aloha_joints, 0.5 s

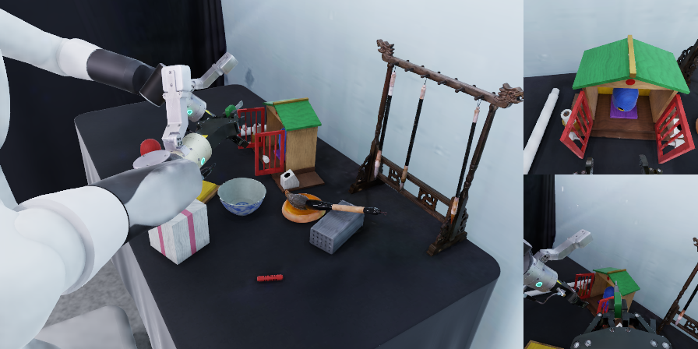R joints 51 66 -84 -114 47 -18 -17, 470 -85 259, 74 67 1, 65 -73 23, 9. L joints -51 31 71 -89 -92 21 57, 570 114 95, 74 -2 -67, -3 -100 0, 68. Camera 178 -813 621, 38 75 -54, 90 -45 0
[-0.891, 0.546, 1.241, -1.557, -1.605, 0.364, 0.996, 0.98, 0.883, 1.147, -1.464, -1.995, 0.820, -0.317, -0.293, 0.13]

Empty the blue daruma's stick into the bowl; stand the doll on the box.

[-0.891, 0.545, 1.241, -1.557, -1.604, 0.364, 0.996, 1.00, 0.830, 1.149, -1.462, -1.995, 0.820, -0.454, -0.320, 0.00]
